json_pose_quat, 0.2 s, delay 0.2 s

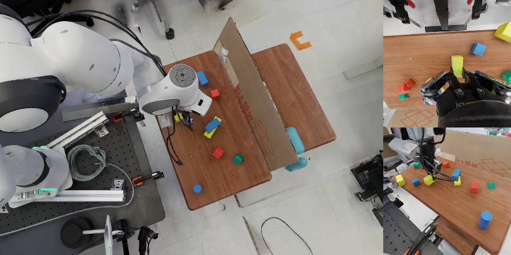R 525 65 44, 0 0 -100, 0 100 0, 29. Camera 447 -238 1029, 8 24 -97, 95 -31 0
{"arm": {"position": [0.525, 0.065, 0.044], "rotation": [0.001, -0.002, -1.000, 0.000], "gripper": 0.029}}

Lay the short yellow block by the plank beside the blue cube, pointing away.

{"arm": {"position": [0.524, 0.065, 0.039], "rotation": [0.003, -0.001, -1.000, 0.000], "gripper": 0.000}}
